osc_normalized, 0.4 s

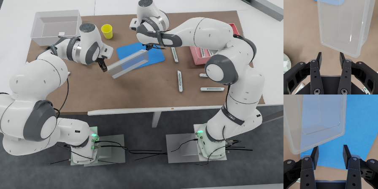R 545 -16 102, 1 -1 -100, 89 45 1, 46. L 401 259 102, -1 3 -100, -89 -45 -1, 45. Camera -156 20 1026, 37 0 -93, -4 -100 -2

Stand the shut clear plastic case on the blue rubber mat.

[0.307, -0.135, 0.000, 0.006, 0.003, 0.236, -0.03, 0.095, -0.282, -0.001, 0.000, -0.009, 0.231, -0.03]
